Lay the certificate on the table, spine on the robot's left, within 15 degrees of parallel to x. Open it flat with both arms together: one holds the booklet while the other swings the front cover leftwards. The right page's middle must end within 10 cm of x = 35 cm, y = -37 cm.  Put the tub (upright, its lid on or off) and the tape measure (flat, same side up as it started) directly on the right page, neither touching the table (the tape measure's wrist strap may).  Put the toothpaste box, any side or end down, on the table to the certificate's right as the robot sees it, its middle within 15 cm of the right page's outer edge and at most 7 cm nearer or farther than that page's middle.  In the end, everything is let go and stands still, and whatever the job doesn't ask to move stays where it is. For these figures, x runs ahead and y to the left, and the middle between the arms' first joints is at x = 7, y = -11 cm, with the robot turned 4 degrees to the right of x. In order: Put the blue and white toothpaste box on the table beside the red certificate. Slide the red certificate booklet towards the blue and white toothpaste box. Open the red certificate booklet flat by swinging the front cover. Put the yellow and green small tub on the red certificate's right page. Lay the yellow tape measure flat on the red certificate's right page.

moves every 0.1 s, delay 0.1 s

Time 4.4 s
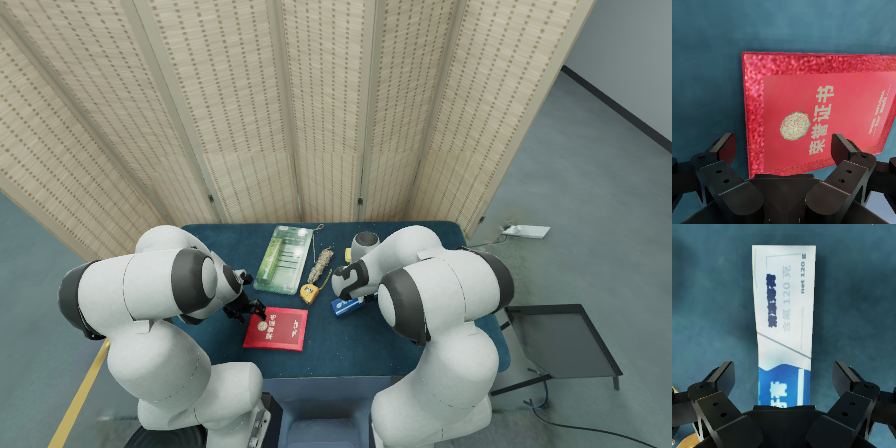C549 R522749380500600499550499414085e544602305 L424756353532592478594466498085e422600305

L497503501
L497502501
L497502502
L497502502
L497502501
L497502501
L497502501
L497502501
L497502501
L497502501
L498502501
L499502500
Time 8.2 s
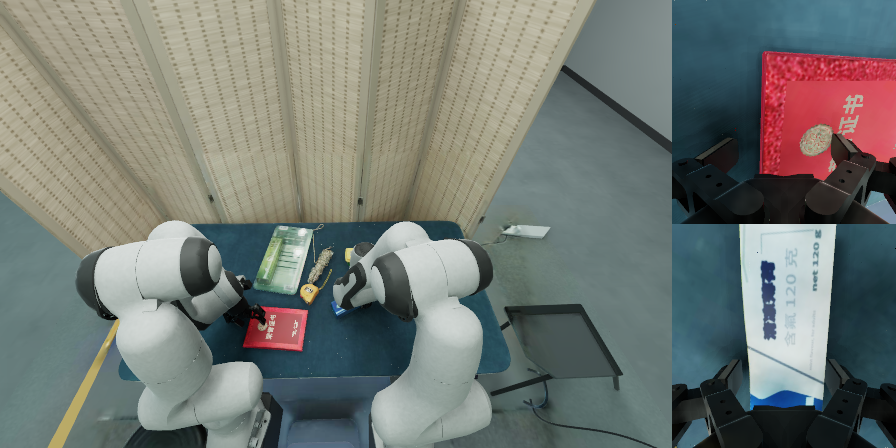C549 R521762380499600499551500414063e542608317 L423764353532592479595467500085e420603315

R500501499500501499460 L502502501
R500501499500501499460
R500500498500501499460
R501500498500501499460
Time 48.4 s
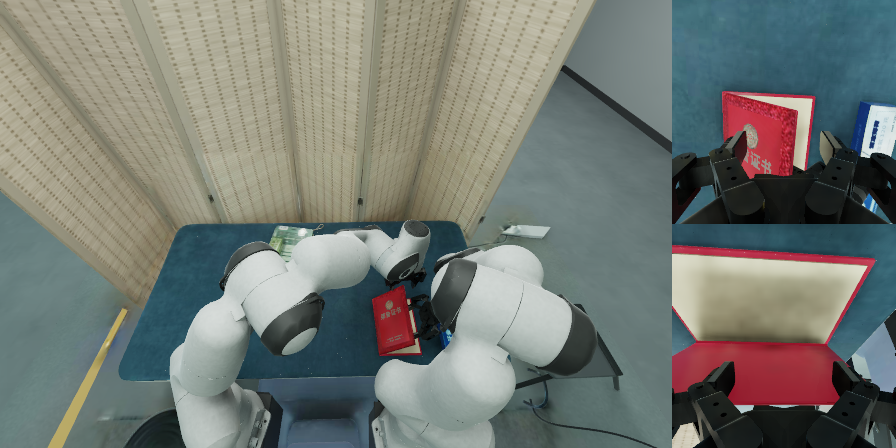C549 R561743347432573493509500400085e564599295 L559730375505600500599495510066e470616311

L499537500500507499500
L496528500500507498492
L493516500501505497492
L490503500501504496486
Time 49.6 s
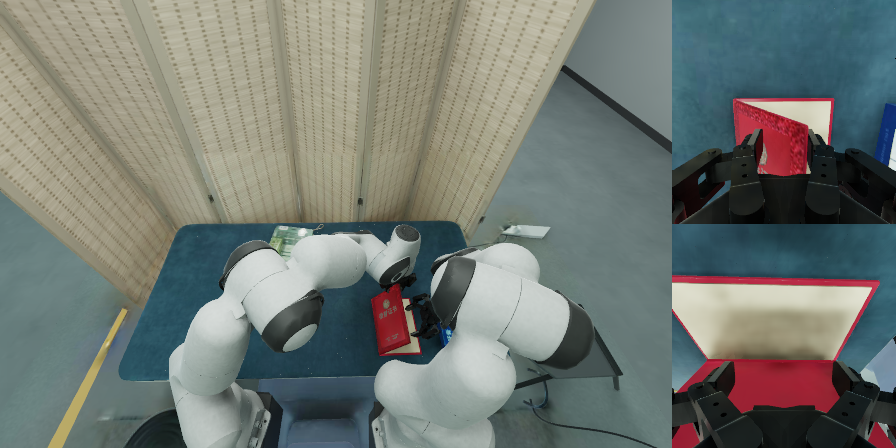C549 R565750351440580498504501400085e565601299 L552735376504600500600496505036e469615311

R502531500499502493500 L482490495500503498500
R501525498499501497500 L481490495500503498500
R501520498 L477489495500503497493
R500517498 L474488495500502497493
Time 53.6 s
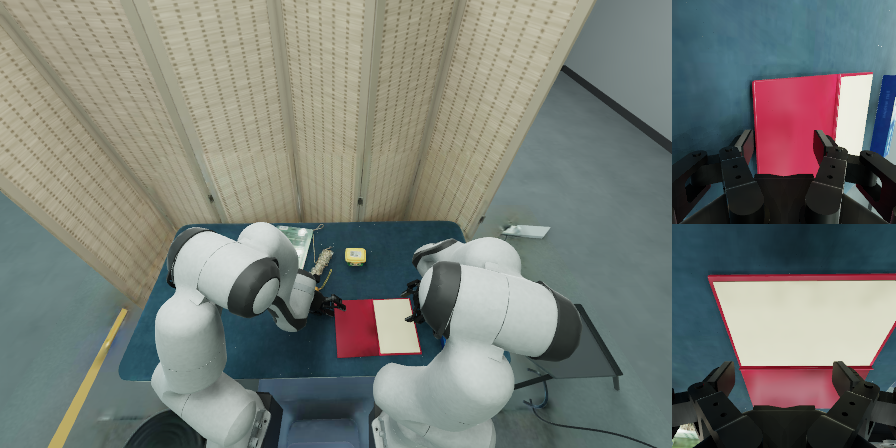C549 R561745364450587500503501400085e559599297 L502758365569572501572431503054e447608318

R482491532497501489500 L488475494504505506500
R486493526498501491500 L488476495503503506500
R485494528498501491500 L486471494504504509500
R485496530497502490500 L486467492504506511500
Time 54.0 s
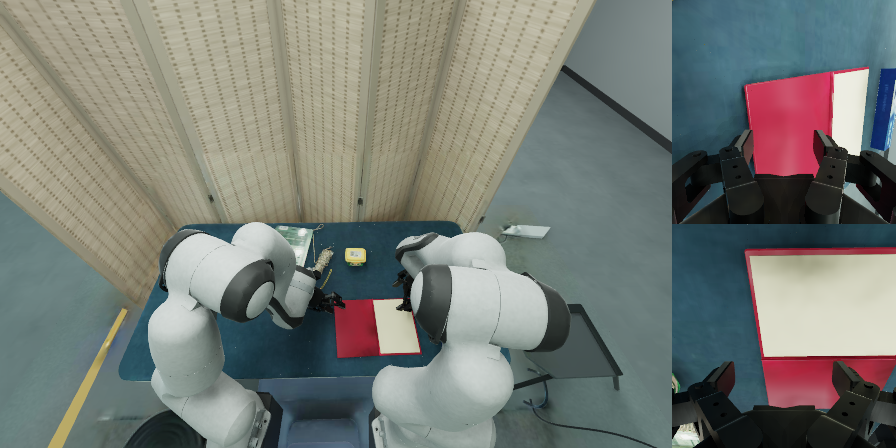C549 R553743374457590500502501400085e556599298 L501753366567574499574433498054e445605314

R484497535497502489500 L486463491505507514500
R486498530498502491500 L487467491505505511500
R485498531498501491500 L484472494506505512531
R485498533498502491500 L480478497506505512531
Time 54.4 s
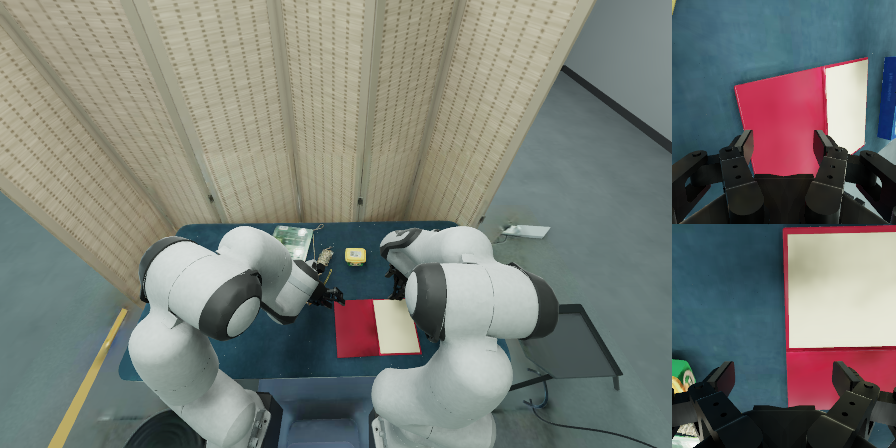C549 R548742383464593500502501400085e555600301 L500745366559580495580441491056e442602307

R484497538498502490500 L477481500506506514527
R487498532498502492500 L480485500505505511518
R485498533498502491500 L478490504505505511510
R485498535498502490500 L474495508506505512500
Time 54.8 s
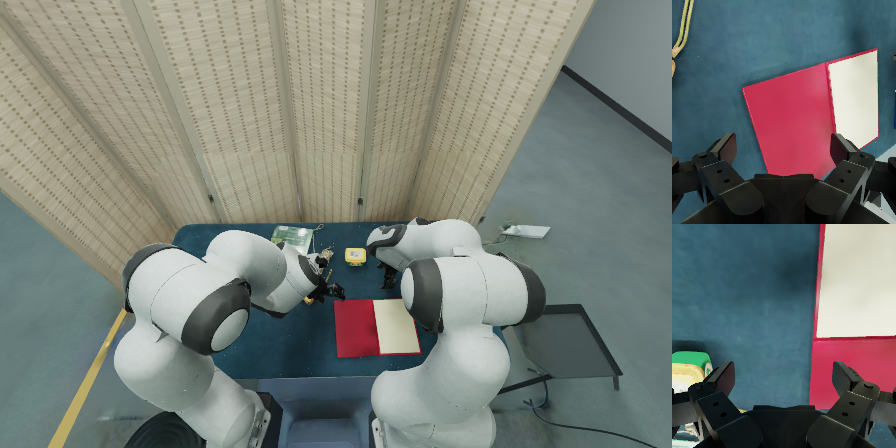C549 R541741393472596499502500400085e554602307 L497740367548587493585451482085e439600302

R484497540499502489500 L470499512506506513500
R487498533499502491500 L473499511505504510500
R488498535499503491500 L474499514506505510500
R489498536499503490500 L474500517506506511500
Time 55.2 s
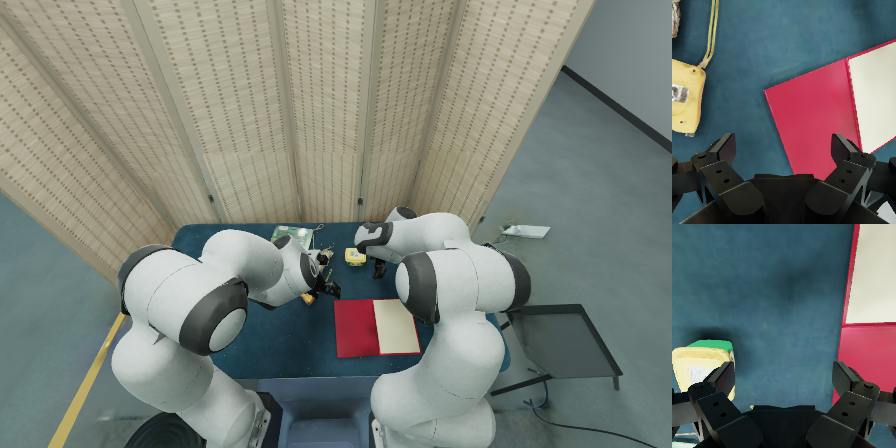C549 R533740403479598500502500400085e552605313 L491741370537592493589462474085e438599302

R488497541499503489500 L474500521507507512500
R491497533498503491500 L479500519506505509500
R490501533498502491500 L479502520506505510500
R492505534497502490500 L478505521506506511500
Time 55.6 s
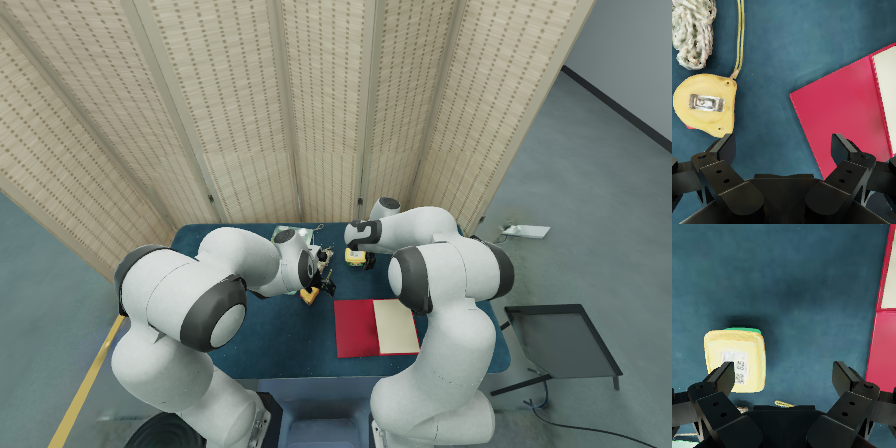C549 R527739413485599501501502400085e550608318 L485741374528596493590472467085e438599302

R492507536497503489500 L477506522506506512500
R494506531497503490500 L482506520505505509500
R496507527497503490500 L482508520505505509500
R500507523497502491500 L482509519505506509500
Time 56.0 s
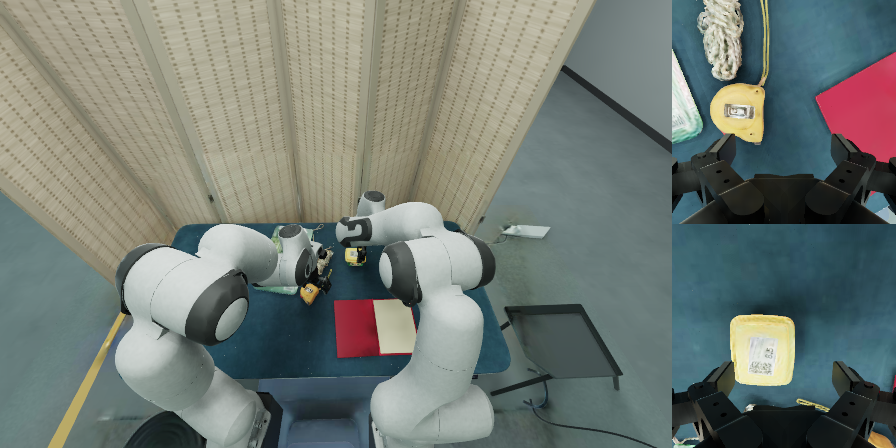C549 R521742422491600501500501400085e547613325 L479742379516599495590483459085e438600304

R503506520498502491500 L483510519505506509500
R506504516498502492500 L487509516504504507500
R509501510498503493500 L490509513503503505500
R511497506498503494500 L493510510503503504500
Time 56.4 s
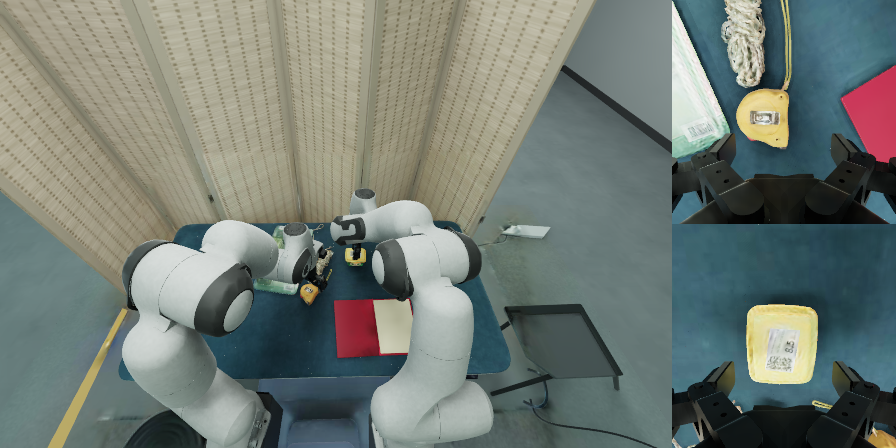C549 R518745427495600501500501400085e545618330 L475744383507600497588493454085e439601307

R512495503499502495500 L494510509503503504500
R512493501499502495500 L495510508503502503500
R512493500499502495500 L496510508504502503500
R512493500499502495500 L496509508504502503500
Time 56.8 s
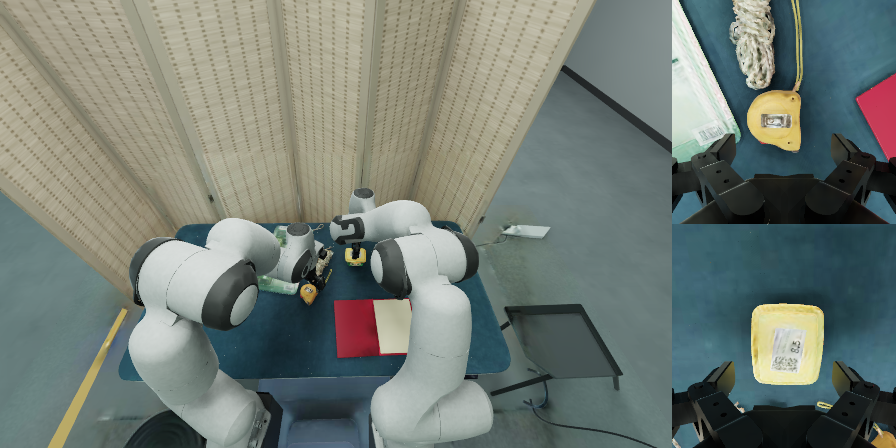C549 R518746428495600500500500400085e544619331 L472746384502600497587497451085e440602310

R512494500499502495500 L497508507504502502500
R512494500499502495500 L499505506503501501500
R510494499499502496500 L501503505
R508494498499501496500 L501502504
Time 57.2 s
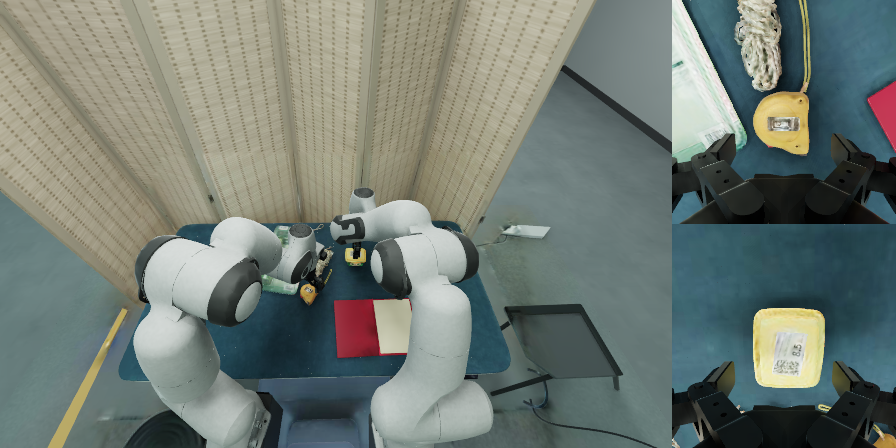C549 R519745429496600501499501400085e544619331 L471748385498600498586500450085e441603311

R507495498498501496500 L501501503
R507495498498501496500 L501501503
R507495499499501497500 L500501503
R507495499499501497500 L500501503
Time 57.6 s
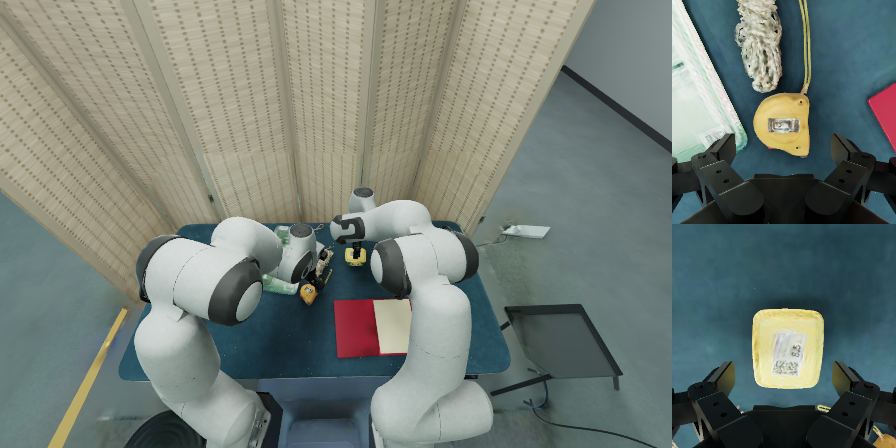C549 R519745428497600500499500400085e544619331 L471748386498600498586500450085e441603312

R507495499499501497500 L500501503
R507495499499501497500 L501501502
R507495499499501497500 L501501502
R507495499499501497500 L501501502
R506496499499501497500 L500502501
R504496499 L500502501
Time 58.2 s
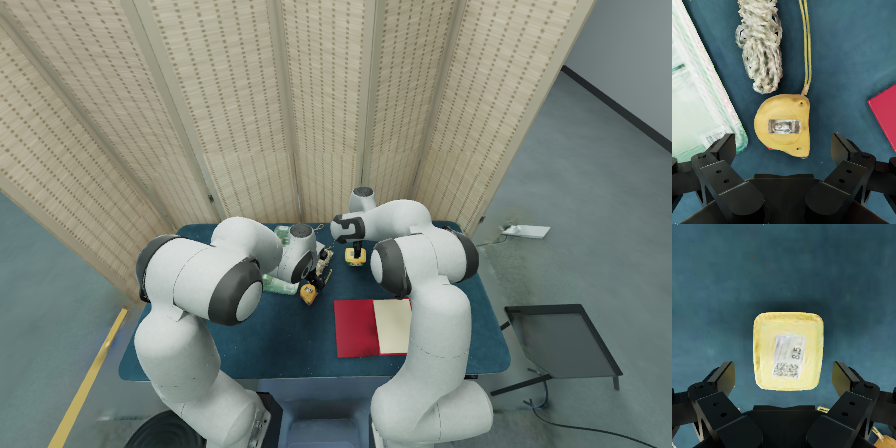C549 R520745429498600499499499400085e544619331 L472748386499600499586501449085e441603312

R502497498 L500501501
R501498498
R501498498
R501498498
R501498498
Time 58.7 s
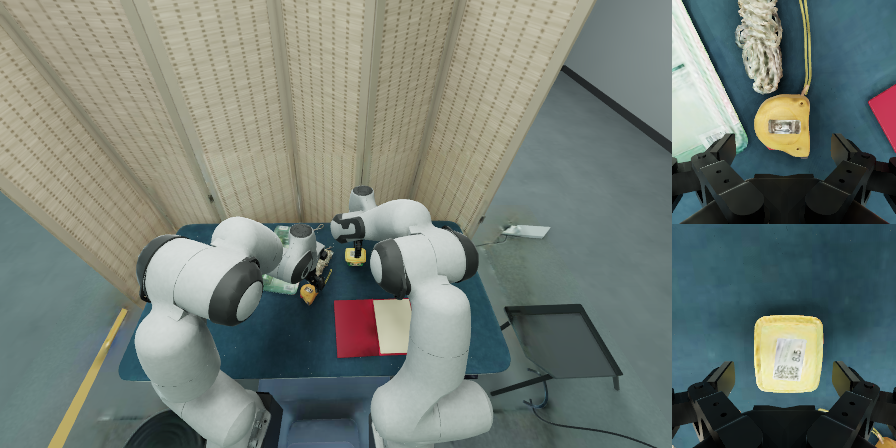C549 R521744429499600499499499400085e544619331 L472748386499600499586501449085e441603312

R501498498
R501498498
R501498498 L499501498
R500498498 L499501498
